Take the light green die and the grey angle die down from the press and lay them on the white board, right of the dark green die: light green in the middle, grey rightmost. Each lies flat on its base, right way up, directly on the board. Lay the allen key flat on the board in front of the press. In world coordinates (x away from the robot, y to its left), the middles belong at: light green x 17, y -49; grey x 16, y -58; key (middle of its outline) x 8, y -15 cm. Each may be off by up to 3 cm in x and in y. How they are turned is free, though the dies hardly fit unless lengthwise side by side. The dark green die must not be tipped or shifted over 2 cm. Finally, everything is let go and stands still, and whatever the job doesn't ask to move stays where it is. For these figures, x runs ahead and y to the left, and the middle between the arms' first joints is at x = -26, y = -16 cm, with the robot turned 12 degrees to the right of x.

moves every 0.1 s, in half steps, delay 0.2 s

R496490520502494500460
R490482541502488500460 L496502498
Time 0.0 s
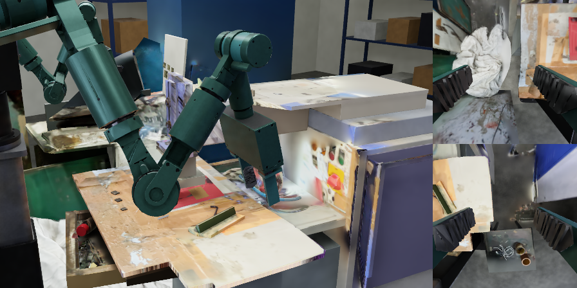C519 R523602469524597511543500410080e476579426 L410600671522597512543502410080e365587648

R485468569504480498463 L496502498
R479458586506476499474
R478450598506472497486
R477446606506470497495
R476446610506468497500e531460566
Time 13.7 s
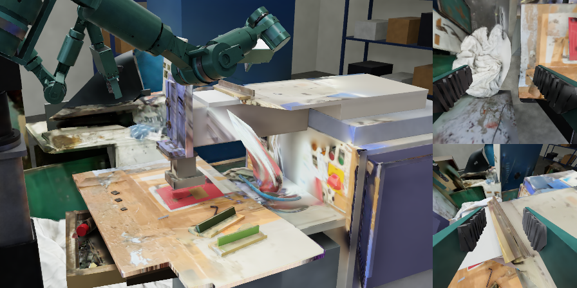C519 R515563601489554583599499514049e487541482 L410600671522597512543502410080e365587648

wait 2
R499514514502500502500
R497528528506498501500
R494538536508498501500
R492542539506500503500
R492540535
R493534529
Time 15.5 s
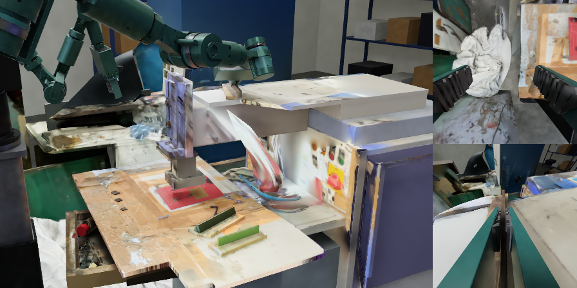C519 R514576613488549586599499514007e481534492 L410600671522597512543502410080e365587648

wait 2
R501478488
R504454476
R512456439498506500494
R518458409500514500494
R520486381500516498494
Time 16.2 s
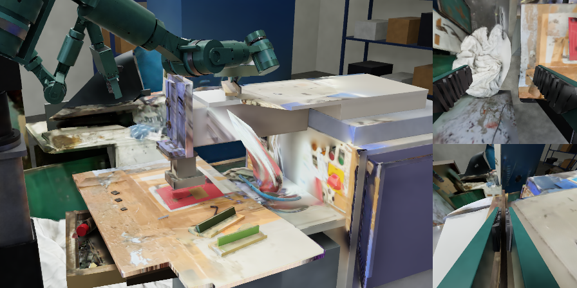C519 R515568607489549586599501512007e483542483 L410600671522597512543502410080e365587648

R525502372498518498494
R528508368498522498494
R524508368500522498494
R524518368500524498494e488562388
R526528370498528498494e475558391
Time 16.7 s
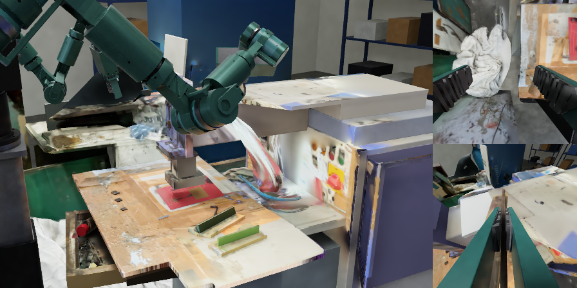C519 R520567575505550587600500495007e487562454 L410600671522597512543502410080e365587648

R523542374498530500494
R521552378500532500494
R518566383500536500494
R516574389500536498494
R515586397498538500494
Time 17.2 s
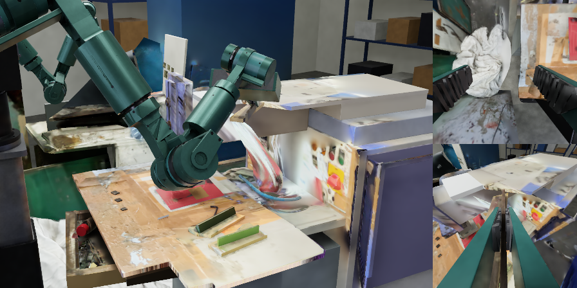C519 R525578542529550582594500466007e477576427 L410600671522597512543502410080e365587648

R512592401498540500494
R510598408500538500494
R507604416500536500494
R504612426500532500494
R503616434500528500494
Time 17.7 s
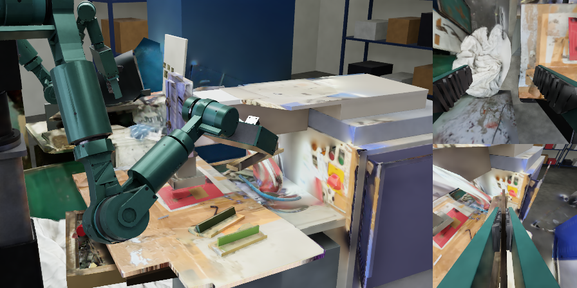C519 R529603517556550566577499436007e453588412 L410600671522597512543502410080e365587648

R502622446500524502494
R501622456502520500494
R499612470502516500494
R496604481500512500494e463506522
R497576492500506500494
